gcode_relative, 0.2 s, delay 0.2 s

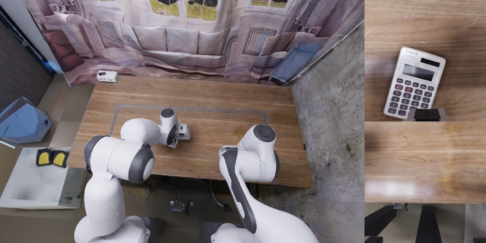R 329 -244 322, 0 0 -100, 0 -100 0, 78. L 508 73 52, -10 -10 -99, 1 -99 10, 0. Camera 67 -2 1149, 46 3 -89, 7 -100 0

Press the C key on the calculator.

T2 G91 G1 X0.5 Y0.7 Z-5.1
